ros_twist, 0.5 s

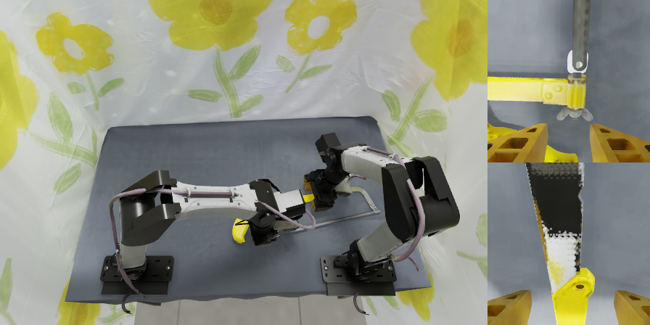R 217 -208 15, -7 25 -97, -98 -19 2, 57. L 95 -45 44, 0 -3 -100, -97 -25 0, 29. Camera -146 -14 872, 50 2 -87, 0 -100 -2

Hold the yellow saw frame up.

right_twist: {linear: {x: 0.000, y: 0.000, z: 0.000}, angular: {x: 0.00, y: 0.00, z: 0.00}}
right_gripper: {position: 0.000}
left_twist: {linear: {x: 0.000, y: 0.000, z: 0.000}, angular: {x: 0.00, y: 0.00, z: 0.00}}
left_gripper: {position: 0.029}
